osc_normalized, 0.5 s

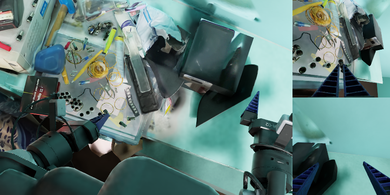R 436 -218 193, 95 15 -26, 15 -99 -1, 103. L 232 177 104, 80 -29 -53, 20 -69 69, 10. Camera 129 7 1084, 19 9 -98, 41 -91 0

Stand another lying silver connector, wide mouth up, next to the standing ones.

[0.000, 0.000, 0.000, 0.000, 0.000, 0.000, -1.00, -0.066, 0.038, 0.012, 0.485, -0.324, -0.112, 1.00]
